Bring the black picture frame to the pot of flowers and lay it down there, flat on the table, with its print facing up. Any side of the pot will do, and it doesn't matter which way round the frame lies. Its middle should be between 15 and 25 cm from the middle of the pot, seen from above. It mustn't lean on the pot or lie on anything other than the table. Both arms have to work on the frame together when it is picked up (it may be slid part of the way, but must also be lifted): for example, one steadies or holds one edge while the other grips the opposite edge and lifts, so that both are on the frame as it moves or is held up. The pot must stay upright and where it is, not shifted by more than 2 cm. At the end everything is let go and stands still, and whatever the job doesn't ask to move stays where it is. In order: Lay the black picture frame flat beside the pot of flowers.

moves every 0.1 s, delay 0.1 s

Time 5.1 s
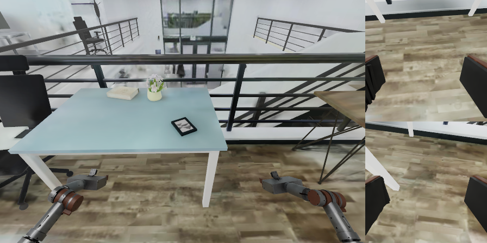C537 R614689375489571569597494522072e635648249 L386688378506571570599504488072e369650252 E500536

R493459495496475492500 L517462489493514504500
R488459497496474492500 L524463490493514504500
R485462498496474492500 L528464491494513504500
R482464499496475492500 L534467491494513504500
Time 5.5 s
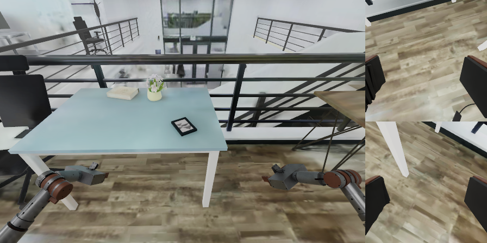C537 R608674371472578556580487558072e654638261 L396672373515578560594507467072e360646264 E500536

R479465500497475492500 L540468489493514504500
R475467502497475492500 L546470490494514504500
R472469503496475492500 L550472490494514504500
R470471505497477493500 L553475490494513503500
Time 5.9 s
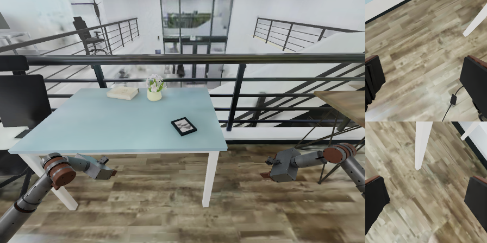C537 R596661370463585537550485585072e659627280 L414659368521585548584509447072e364642282 E500536

R469473505497478494500 L555477491494512503500
R467476505497479494500 L556481491494511503500
R466478506498480495500 L557483491495511503500e546490534
R466481506497480495500 L557485491495511503500e549489529
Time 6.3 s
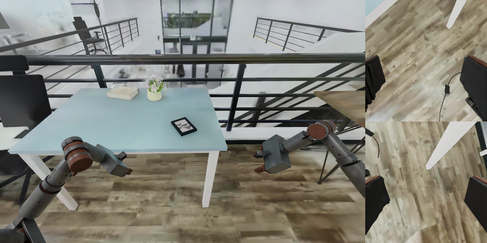C537 R584653370462590521522486597072e652621297 L436651365524589538574508434072e377638297 E500536

R466484505497481495500 L558486491495510503500
R464484506498483495500 L559488491495509503500
R464486506498484495500 L559490492496509502500
R464488506498484496500 L558491492496509502500
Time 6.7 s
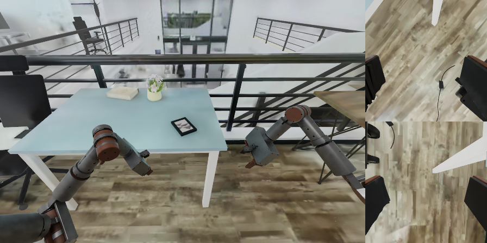C537 R568646372466594505490491599072e636613314 L464645360526593526562505421072e400630308 E500536

R465490505497484496500 L558493491495508503500
R465491505497484495500 L558494491495508503500
R464491506498485495500 L558494492496508502500e535471517
R469492506498488497500 L551495493497506502500e526470517
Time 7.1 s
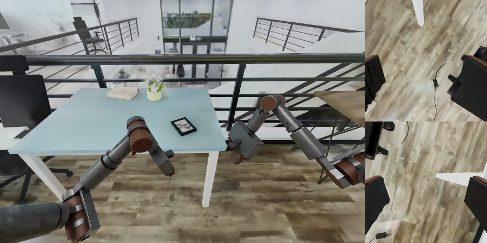C537 R553643373472596493465497594072e620605324 L490642356526595516551501414072e418621314 E500536

R473494505498490497500 L541497495497505503500
R482497503499493497500 L529499496498504502500
R487497502500495499500 L520500497499502501500
R495499502 L509501499e498488510
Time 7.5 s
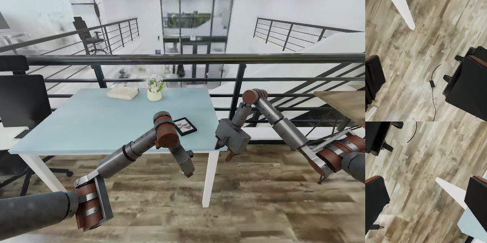C537 R544642374476596488455500589072e609600328 L503640354524596512546500411072e426612318 E500536

L501501499e492492510
R501500501 L495502501
R501500502 L497503500
L498503500
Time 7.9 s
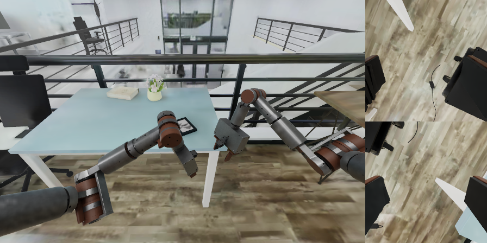C537 R544642375476596488454500589072e608599329 L505640354525596512545500411072e426609320 E500536

L498503500
L499502500
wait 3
B505501500
B510502500
B515503500
B518504500
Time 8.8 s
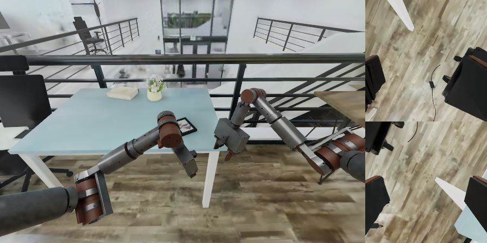C537 R544642375477596488454500589072e608599329 L505640354525596512545499411072e426610320 E500536

B519505500
B519505500
B519505500
B519505500
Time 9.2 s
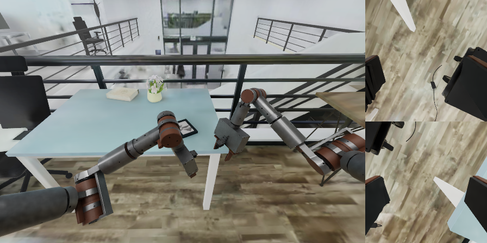C537 R544642375477596488454500589072e608599329 L505640354525596512545499411072e426610320 E500536

B519505500
B519506500
B519506500
B519506500
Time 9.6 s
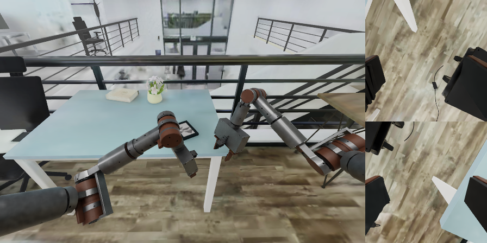C537 R544642375477596488454500589072e608599329 L505640354525596512545499411072e426610320 E500536

B519505500
B519505500
B519505500
B519505500
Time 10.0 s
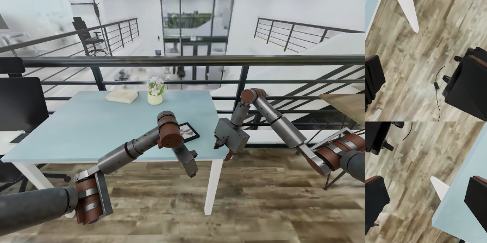C537 R544642375477596488454500589072e608599329 L505640354525596512545499411072e426610320 E500536

B518505500
B518505500
B518505500
B519505500
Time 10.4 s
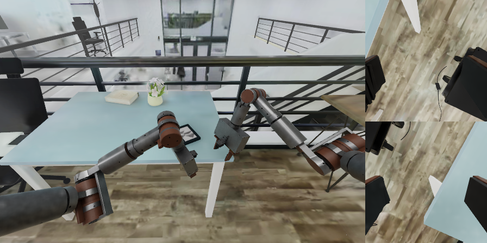C537 R544642375477596488454500589072e608599329 L505640354525596512545499411072e426610320 E500536

B519506500
B519506500
B519506500
B519505500
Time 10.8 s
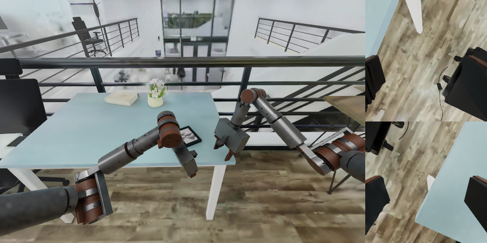C537 R544642375477596488454500589072e608599329 L505640354525596512545499411072e426610320 E500536

B519505500
B519505500
B519505500
B519505500
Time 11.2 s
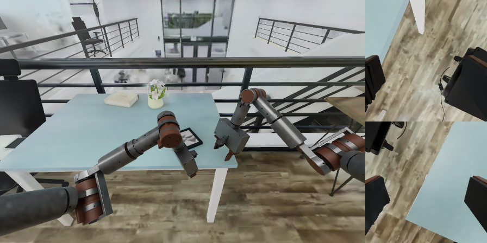C537 R544642375477596488454500589072e608599329 L505640354525596512545499411072e426610320 E500536

B519505500
B519505500
B519505500
B519506500
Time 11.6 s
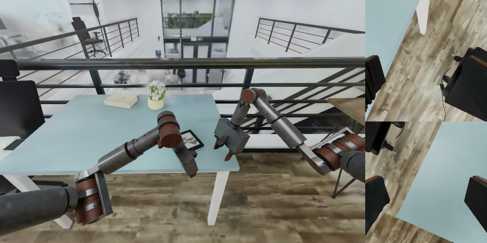C537 R544642375477596488454500589072e608599329 L505640354525596512545499411072e426610320 E500536

B519506500
B519506500
B519505500
B519505500
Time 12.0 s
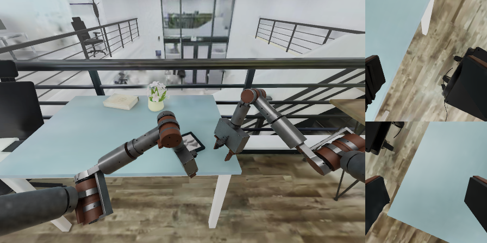C537 R544642375477596488454500589072e608599329 L505640354525596512545499411072e426610320 E500536

B519505500
B519505500
B519505500
B519505500
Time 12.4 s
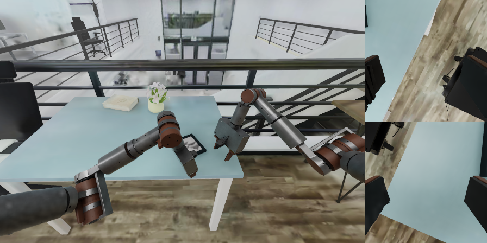C537 R544642375477596488454500589072e608599329 L505640354525596512545499411072e426610320 E500536

B518505500
B518505500
B518506500
B519506500
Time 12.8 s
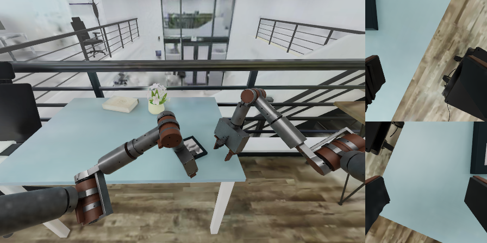C537 R544642375477596488454500589072e608599329 L505640354525596512545499411072e426610320 E500536

B519506500
B519505500
B519505500
B519505500
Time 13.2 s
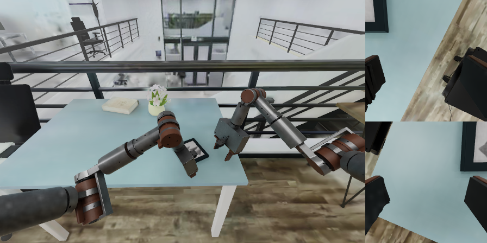C537 R544642375477596488454500589072e608599329 L505640354525596512545499411072e426610320 E500536

B519505500
B519505500
B519505500
B519505500
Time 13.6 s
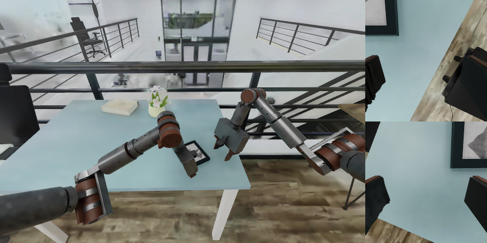C537 R544642375477596488454500589072e608599329 L505640354525596512545499411072e426610320 E500536

B519505500
B519506500
B519506500
B519506500
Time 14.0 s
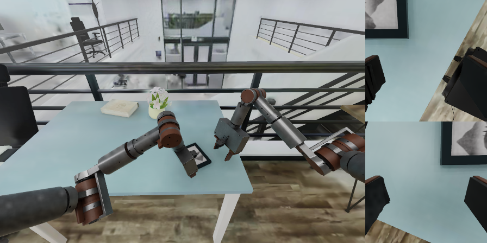C537 R544642375477596488454500589072e608599329 L505640354525596512545499411072e426610320 E500536

B519505500
B519505500
B519505500
B519505500
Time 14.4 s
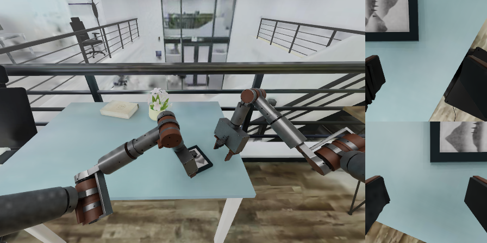C537 R544642375477596488454500589072e608599329 L505640354525596512545499411072e426610320 E500536

B519505500
B519505500
B519505500
B519505500
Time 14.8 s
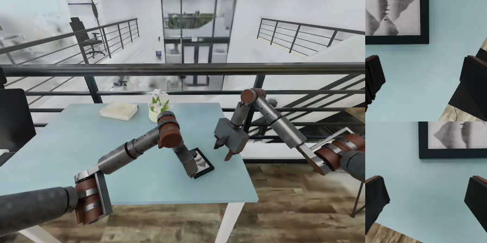C537 R544642375477596488454500589072e608599329 L505640354525596512545499411072e426610320 E500536

B518506500
B518506500
B518506500
B519505500
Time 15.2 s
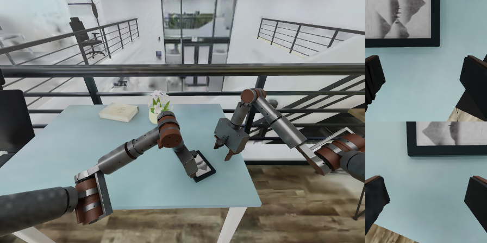C537 R544642375477596488454500589072e608599329 L505640354525596512545499411072e426610320 E500536

B519505500
B519505500
B519505500
B519505500
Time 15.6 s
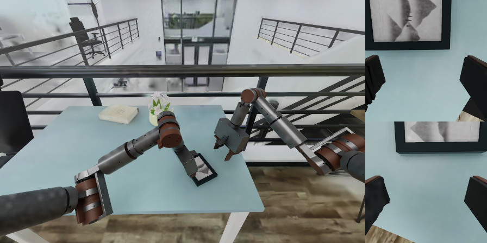C537 R544642375477596488454500589072e608599329 L505640354525596512545499411072e426610320 E500536

B519505500
B519505500
B519505500
B519505500
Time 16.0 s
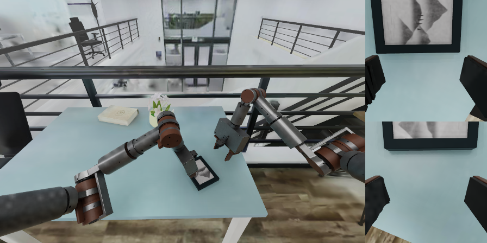C537 R544642375477596488454500589072e608599329 L505640354525596512545499411072e426610320 E500536

B519506500
B519506500
B519506500
B519505500
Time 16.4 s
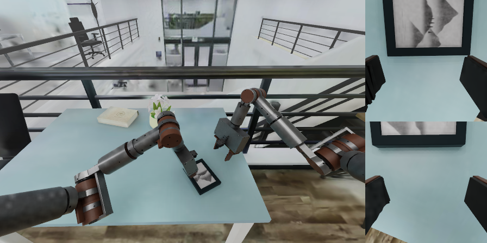C537 R544642375477596488454500589072e608599329 L505640354525596512545499411072e426610320 E500536

B519505500
B514504500
B509503500
B505502500
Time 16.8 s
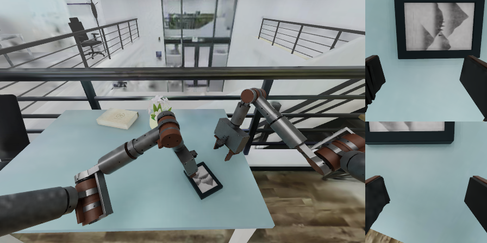C537 R544642375477596488454500589072e608599329 L505640354525596512545499411072e426610320 E500536

hold
hold
hold
hold
R498504493500500499460 L499504495
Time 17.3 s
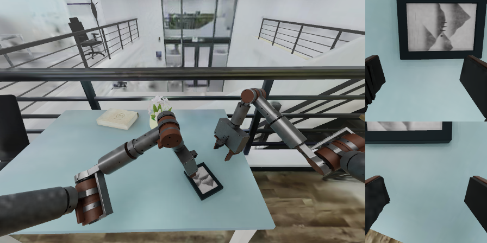C537 R544642375477596488454500589072e608599329 L505640354525596512545499411072e426610320 E500536

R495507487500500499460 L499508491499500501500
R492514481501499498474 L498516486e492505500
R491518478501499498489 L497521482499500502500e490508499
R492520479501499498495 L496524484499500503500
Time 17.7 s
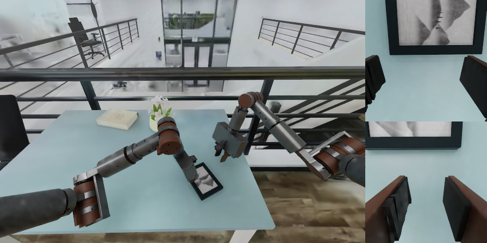C537 R541646368479597489453500588028e608604326 L504646349522597511546499411072e424613319 E500536

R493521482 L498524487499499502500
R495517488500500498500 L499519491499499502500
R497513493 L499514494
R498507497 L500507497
